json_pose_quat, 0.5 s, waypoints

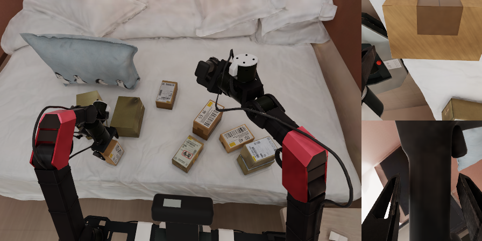R 507 -48 430, 81 51 -27, -50 37 -79, 44. L 332 333 124, -2 -4 -100, 96 -28 -1, 100. Camera 3 -6 919, 52 6 -85, 8 -100 -2
{"right": {"position": [0.507, -0.048, 0.430], "rotation": [0.591, -0.550, 0.578, -0.117], "gripper": 0.044}, "left": {"position": [0.332, 0.333, 0.124], "rotation": [0.010, 0.799, 0.600, -0.021], "gripper": 0.100}}

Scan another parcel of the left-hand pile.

{"right": {"position": [0.507, -0.048, 0.431], "rotation": [0.591, -0.551, 0.578, -0.117], "gripper": 0.000}, "left": {"position": [0.326, 0.311, 0.147], "rotation": [-0.097, 0.834, 0.534, 0.098], "gripper": 0.101}}
